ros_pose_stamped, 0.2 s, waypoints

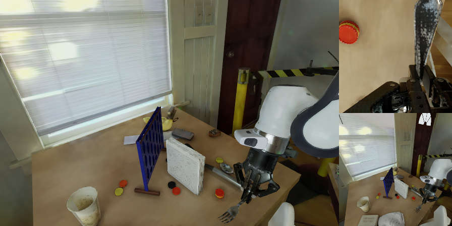R 399 110 93, 14 32 -94, -91 42 1, 12. Camera 425 524 587, 41 -78 -47, -90 -44 -6
pose: {position: {x: 0.3991, y: 0.1102, z: 0.0930}, orientation: {x: -0.531, y: 0.829, z: 0.098, w: 0.146}}
gripper: {position: 0.0122}

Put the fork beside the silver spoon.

pose: {position: {x: 0.3734, y: 0.0871, z: 0.1029}, orientation: {x: -0.536, y: 0.833, z: 0.078, w: 0.115}}
gripper: {position: 0.0004}
